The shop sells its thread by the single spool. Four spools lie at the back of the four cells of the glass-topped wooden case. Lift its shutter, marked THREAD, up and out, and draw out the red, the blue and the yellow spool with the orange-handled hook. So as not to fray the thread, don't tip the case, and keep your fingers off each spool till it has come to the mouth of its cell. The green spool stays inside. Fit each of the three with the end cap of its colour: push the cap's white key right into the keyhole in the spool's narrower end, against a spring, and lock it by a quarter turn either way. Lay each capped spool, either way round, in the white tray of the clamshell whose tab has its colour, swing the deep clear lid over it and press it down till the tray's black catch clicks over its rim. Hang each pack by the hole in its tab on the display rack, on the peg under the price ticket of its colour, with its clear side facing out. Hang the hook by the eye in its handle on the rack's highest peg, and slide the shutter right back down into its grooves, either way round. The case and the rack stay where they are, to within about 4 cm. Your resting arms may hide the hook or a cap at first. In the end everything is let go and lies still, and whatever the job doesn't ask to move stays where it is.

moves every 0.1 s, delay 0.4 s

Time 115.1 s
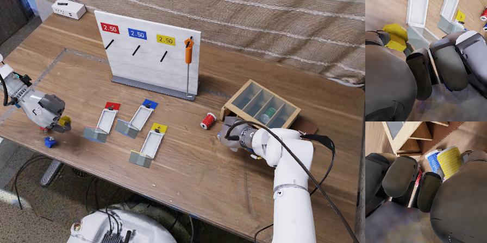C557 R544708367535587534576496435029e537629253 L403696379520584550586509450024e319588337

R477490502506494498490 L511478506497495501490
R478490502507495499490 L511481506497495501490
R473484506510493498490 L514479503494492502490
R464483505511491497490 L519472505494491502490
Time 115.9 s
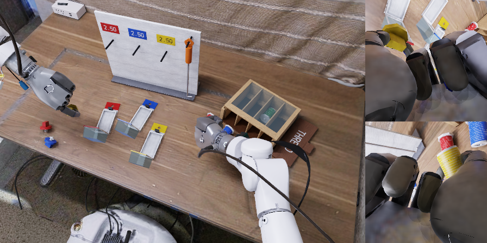C557 R524700370531575559586504449029e538629241 L414679379507592538594506467024e326579342

R477489503507494499490 L511485505497495501490
R477488503507494499490 L510487505497495501490
R471484505509493498490e494510495 L514485503494491502490
R462481506511491498490e493513495 L518482504493490502490
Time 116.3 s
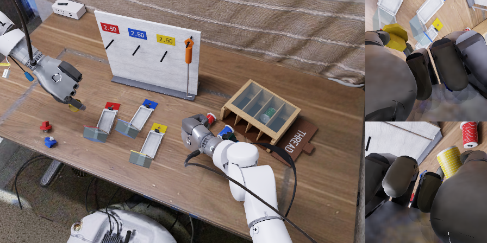C557 R514696371528567569590507457029e537630238 L419673379501595530597506477024e331575345

R473487504507494500490 L510489504496494501490
R474487504507494500490 L509490504497494502490
R470484506510493498490 L513487502494492502490
R461482506511491499490 L518483503493491502490
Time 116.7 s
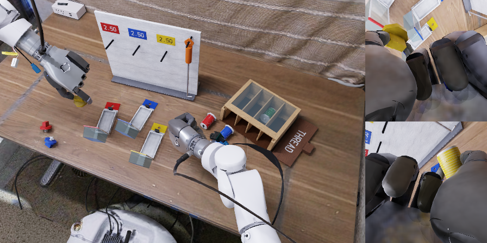C557 R504692372523558578594508466029e536632236 L425667380496598522599507487024e336572347

R475488503507494500490 L510490505496494502490
R475486504507495500490 L509491504497494502490e508499502
R470483505510493498490 L513489503494491502490e510498503
R461481506512491498490 L519486502493491501490
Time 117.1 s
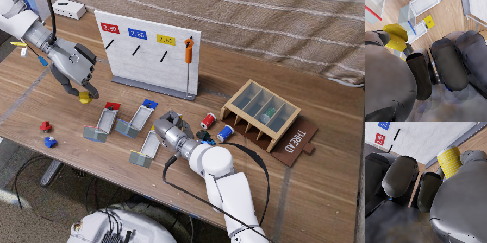C557 R493687374517548586597509476029e534635236 L430663380492599512600509497024e342570348

R475486504507494500490 L510493503496495501490
R475485505507494500490 L509495503496494502490
R471481507510493498490 L514492502494491502490
R463480507511491499490 L517490502493491502490
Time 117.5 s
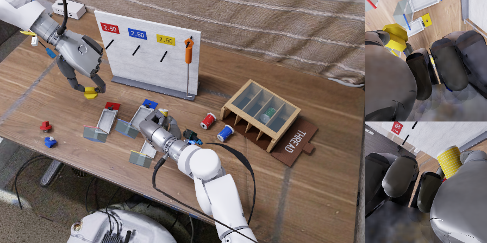C557 R483684375511537592599508485029e532639236 L435658380488599503599511508024e346568349

R476485505507494500490 L509494503496494502490
R478484505508495499490 L509496504497494502490
R472482506511493498490 L514495503494491502490
R464480507511492499490 L518493503493490502490
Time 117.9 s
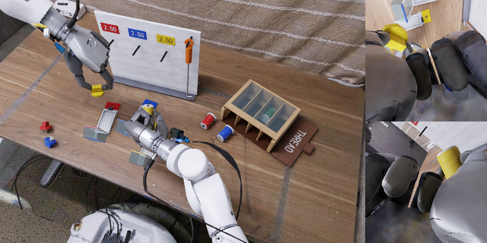C557 R472680376503527596600507495029e530642238 L441656380486599492597515517024e351567350

R477485505507495499490 L510497502496494501490
R491489503503498500490 L513501502494492502490
R499492502 L521500501490487503490
R499493502 L524505501490487504490
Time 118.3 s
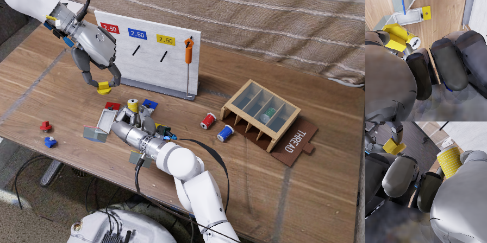C557 R461676378495515599600505505029e527646241 L446653381485597483595519526024e356566351

R499493501 L520508502491489503490
R499493501 L516507502493491502490
R499495501 L513506502495492502490
R500497501 L511504501496494501490
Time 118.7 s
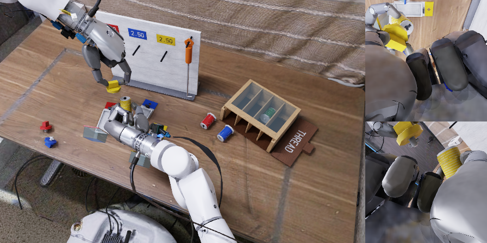C557 R458674378492512599600504507029e526648243 L453653381486594469589526537024e361567352

R500498500 L509504500496496500490e503508502
L508503501497496500490
L508502501497496500490
L508502501497496501490
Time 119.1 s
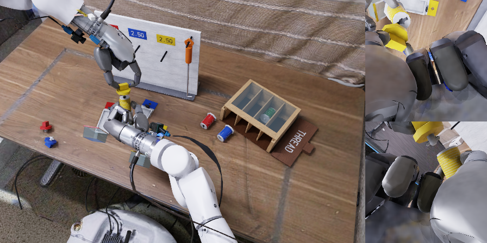C557 R457673378492511599600504508029e526648243 L459656382487590458583533545024e365570353

L508503501497496501490
L506501501499497500490
L503499501
L502498500
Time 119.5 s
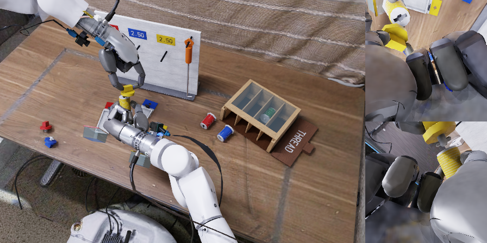C557 R457672379492511599600504508029e526648243 L462658382489588453580536548024e367572353

L501498501
L501498501
L501498501
hold
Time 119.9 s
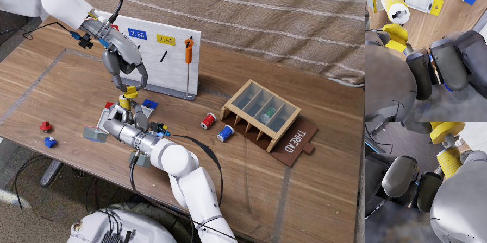C557 R457672379492511599600504508029e526648243 L463659381490587451578537550024e368573353

hold
hold
R496500502500502499490 L494499504500494504490
R493501503500504498490 L489499507500487507490
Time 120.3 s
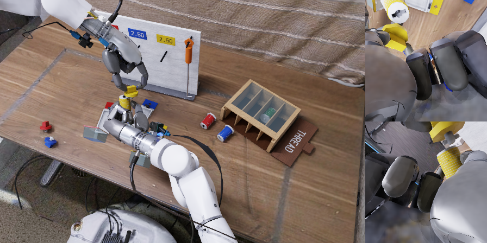C557 R457672379492511599600504508029e526648243 L463658382490587451578537550024e367572353

R490501503500504498490 L486497508500484508490
R488501503500504498490 L485497507500484509490
R489501503500504498490 L486498507501485509490
R488500503500504498490 L486497507501485508490
R489501503500505498490 L486497507500485508490
R488500503501505498490e499501508 L486498507500484509490
